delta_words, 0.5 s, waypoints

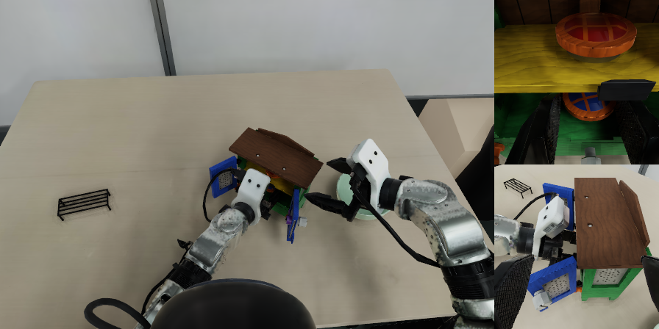R 142 458 335, -75 40 53, 58 0 82, 81. L 66 589 416, 53 26 81, 84 0 -55, 39. Camera 671, 2 78 63, 100 -2 0

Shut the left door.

R right 0 tipaway 0 open 1 L tipaway 0 open 22
